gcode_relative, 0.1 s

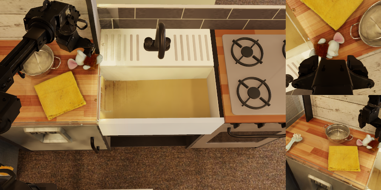R 370 -103 73, 9 -3 -100, 40 91 1, 56. Camera 9 -241 711, 35 -4 -94, 0 -100 4

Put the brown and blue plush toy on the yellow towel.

G91 G1 X0.9 Y0.5 Z-3.1
